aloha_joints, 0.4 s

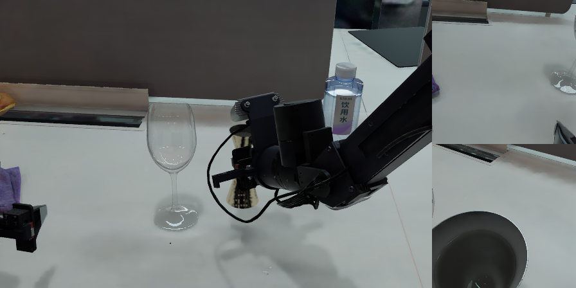R joints 36 95 45 31 1 -1, 392 -32 119, 76 53 -38, 57 -82 0, 18. L joints 2 2 1 -11 14 -2, 239 271 108, 95 -20 -25, -18 -98 9, 88. Camera -327 -89 532, 87 12 -47, 14 -99 0
[0.037, 0.040, 0.012, -0.191, 0.242, -0.027, 1.00, 0.621, 1.662, 0.777, 0.534, 0.013, -0.017, 0.20]

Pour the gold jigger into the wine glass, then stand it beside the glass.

[0.037, 0.040, 0.012, -0.191, 0.242, -0.027, 1.00, 0.608, 1.759, 0.731, 0.690, -0.008, -0.017, 0.00]
